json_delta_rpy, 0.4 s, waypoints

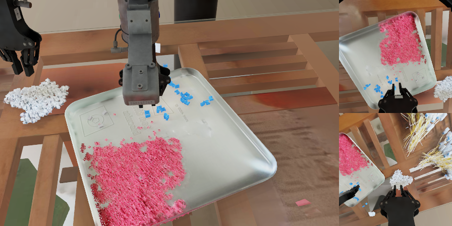R 483 -233 100, 14 0 -99, -5 -100 0, 14. L 451 -20 32, 0 0 -100, 29 -96 0, 16. Camera 828 114 432, -65 -16 -74, -22 98 -1

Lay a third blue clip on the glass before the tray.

{"right": {"position": {"x": -1.7, "y": 0.2, "z": -0.5}, "rotation": {"roll": 0.1, "pitch": 0.1, "yaw": 0.0}}, "left": {"position": {"x": 1.0, "y": -1.0, "z": -0.7}, "rotation": {"roll": -0.1, "pitch": -0.1, "yaw": 0.0}}}
